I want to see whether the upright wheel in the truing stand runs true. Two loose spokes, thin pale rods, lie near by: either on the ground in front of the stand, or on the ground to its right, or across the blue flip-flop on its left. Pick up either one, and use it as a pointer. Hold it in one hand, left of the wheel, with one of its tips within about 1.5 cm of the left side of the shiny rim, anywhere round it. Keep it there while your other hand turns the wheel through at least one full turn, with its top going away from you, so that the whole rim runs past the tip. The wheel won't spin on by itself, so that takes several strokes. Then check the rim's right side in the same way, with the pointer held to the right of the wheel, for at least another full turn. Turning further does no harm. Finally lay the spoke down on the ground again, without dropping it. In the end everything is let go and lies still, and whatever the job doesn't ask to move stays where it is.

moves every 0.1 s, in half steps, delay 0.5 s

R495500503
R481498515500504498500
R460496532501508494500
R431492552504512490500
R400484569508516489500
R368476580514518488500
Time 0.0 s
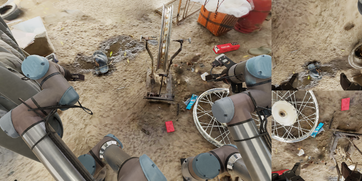C558 R600670371500588548400501499087 L419668370498587549400497501088

R337466585522518487500
R309456581530518489500
R290448572536516492500
R280442556539512496500
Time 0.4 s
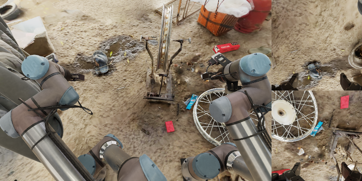C558 R595670375504587548400504502087 L419668370498587549400497501088

R287440539540508500500
R312446523536506504500
R354456511530502505500
R402470505519502505500
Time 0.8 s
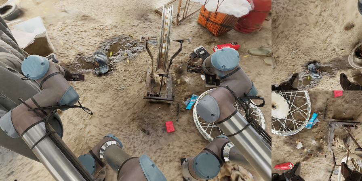C558 R576666385513582555401508511087 L419668370498587549400497501088

R441480501512500504500
R470490499506500503500
R486494500
R494496501
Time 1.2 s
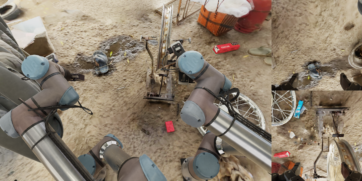C558 R551659390515573567401507516087 L419668370498587549400497501088

R496498501
R498498502
hold
L503502505500498500500
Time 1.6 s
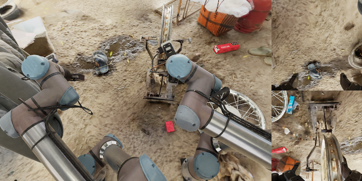C558 R545657390514570570401504516087 L419668370498587549400497501088

L510510514498492498500
L520520527497484495500
L530528541495478493500
L535532546495476493500
L534528542497478495500
L526520530497484495500
L517512519498490498500
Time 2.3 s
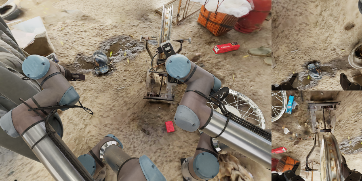C558 R544657390514570570401504516087 L420668371498587549400498499088

L509508509
L503504505
L502502502
hold
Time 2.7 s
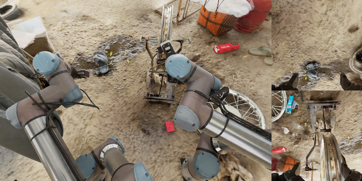C558 R544657390514570570401504516087 L424671376496588547400500490088

L499502504
L496502510498496498500
L491504519497490493500
L487506532496482489500
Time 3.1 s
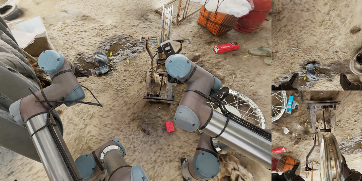C558 R544657390514570570401504516087 L425672378495589546401501488088

L481508546494476485500
L476512561493468483500
L472518576491462478500
L467526590490454476500
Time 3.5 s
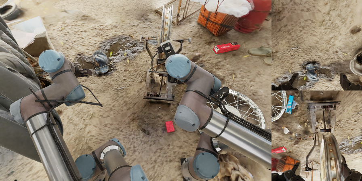C558 R544657390514570570401504516087 L425673378495589546401502487088

L465534604488448474500
L463544616484442471500
L464556626482438471500
L464568636482434471500
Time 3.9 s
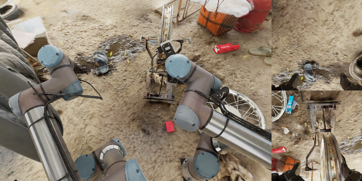C558 R544657390514570570401504516087 L422674384497590543403508476088

L467582643480430471500
L472598649480426473500
L475612654478424474500
L481626655477422476500
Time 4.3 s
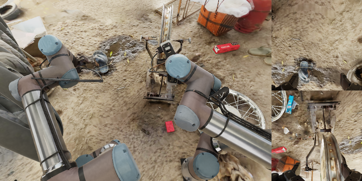C558 R544657390514570570401504516087 L418678397498593537412516455088

L488638654477422478500
L494650651477422480500
L501660646477422482500
L507668637478424486500
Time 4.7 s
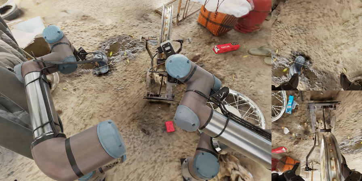C558 R544657390514570570401504516087 L414688414500596529432521430088

L514674630478426488500
L518676618479428491500
L521674607481432493500
L525670595481436495500
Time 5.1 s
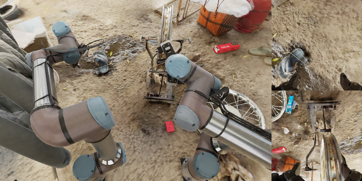C558 R544657390514570570401504516087 L413705432501598520460519410088

L525662583482442497500
L527650571484448499500
L525634559486454500500
L523616548488462500500
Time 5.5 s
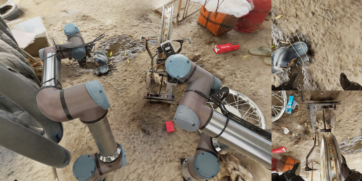C558 R544657390514570570401504516087 L414725447501599511490511401088

L519592535492470501500
L514568525494478501500
L510544516496486501500
L505526509498492502500
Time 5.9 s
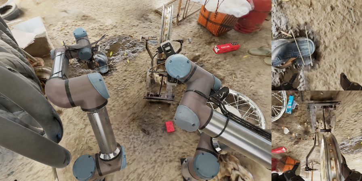C558 R544657390514570570401504516087 L417744457501600504514504401088

L503514507
L501506504
hold
hold
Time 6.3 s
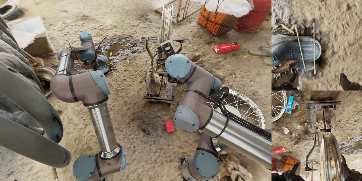C558 R544657390514570570401504516087 L420755461501600500526500403088

hold
hold
L510508504500500500460
L517516507500500500460
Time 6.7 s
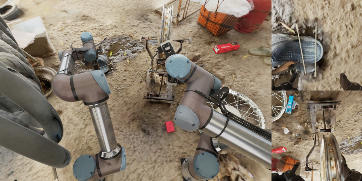C558 R544657390514570570401504516087 L420756461500600500527500404088

L527522510500500500460
L530526513
L527522510500500500460
L524520512500500500460
L525520510500500500472
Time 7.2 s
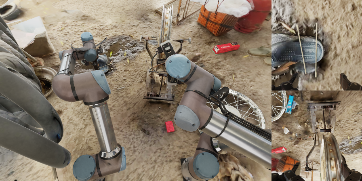C558 R544657390514570570401504516087 L421757462500600500528500404088

L524520512500500500473
L525520510500502500478
L523518510500502500490
L521516509
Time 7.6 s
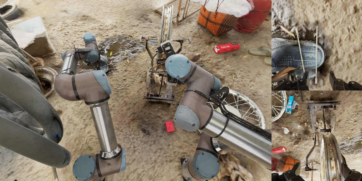C558 R544657390514570570401504516087 L424759463500600500528500404048

L517514507
L517512507
L515512506
L513510506
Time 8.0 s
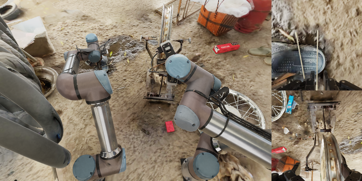C558 R544657390514570570401504516087 L427762465500600500527500404020

L513510506
L511510506
L511508506
L510508504
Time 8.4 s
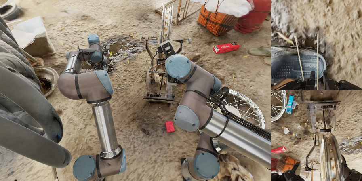C558 R544657390514570570401504516087 L429763465500600500527500404020

L510508504
L508506503
L508506503
L506506503
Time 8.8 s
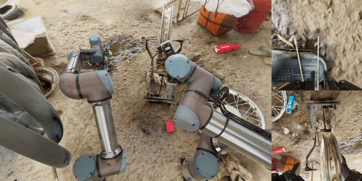C558 R544657390514570570401504516087 L431765466500600500527500404020

L506504503
L506504503
L506504503
L506504503
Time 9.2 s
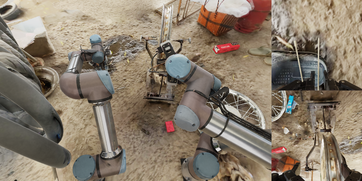C558 R544657390514570570401504516087 L432766467500600500527500404020

L506506503
L506506503
L506506503
L506504501
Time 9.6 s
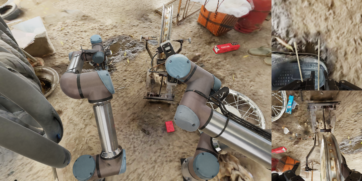C558 R544657390514570570401504516087 L432766467500600500527500404020

L504502501
hold
hold
hold
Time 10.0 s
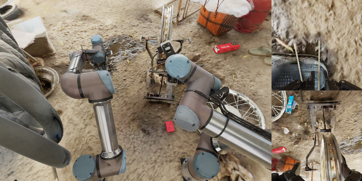C558 R544657390514570570401504516087 L433767467500600500527500404020

hold
L500502500
hold
L500504500
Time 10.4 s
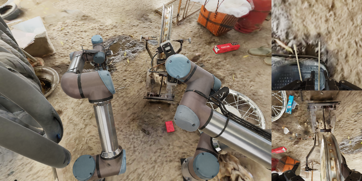C558 R544657390514570570401504516087 L433767468500600500527500404020

L500504500
L500506500
L500506498
L500506498
L500506498
L500506498
L500506498
L500506500
L500504500
L500504500
hold
L500502500
L500504500
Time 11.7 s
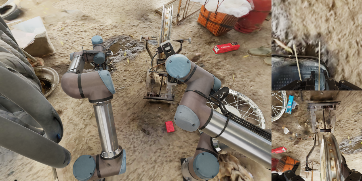C558 R544657390514570570401504516087 L434768468500600500527500404020

hold
hold
L500504500
hold
L500500500
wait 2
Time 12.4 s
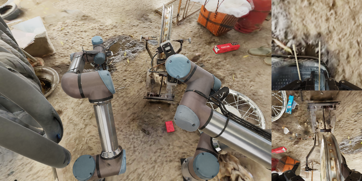C558 R544657390514570570401504516087 L433769468500600500527500404020

hold
L500498498
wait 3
L502498498500500500480
L502498498500500500480
L502498498500500500480
L502496498
L500498498500500500489
L500500498500500500495
L500498500500500500495
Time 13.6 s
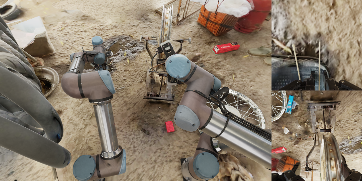C558 R544657390514570570401504516087 L434770468500600500527500404020

L500498500500500500495
hold
hold
hold
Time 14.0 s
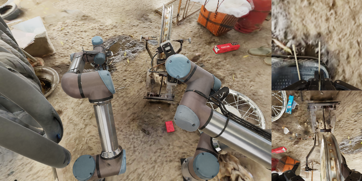C558 R544657390514570570401504516087 L434769467500600500527500404005

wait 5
L502454500506502499495
L502410498511504498495
L518378487525512496495
L532360475537518494495
L553362458548522493495
L572370445556526493495
L586384431558526491495
L600394421560528491495
L579424436546522493495
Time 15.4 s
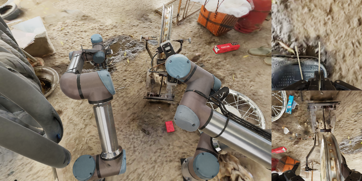C558 R544657390514570570401504516087 L435759467501600506524506403005

L556450454531514497495
L533472473518508499495
L516486486510504500495
L509494493
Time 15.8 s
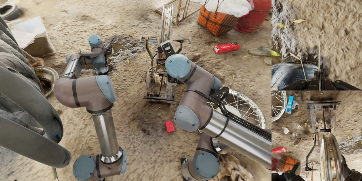C558 R544657390514570570401504516087 L444743460506596528515527405005

L505498497
hold
hold
L504498501
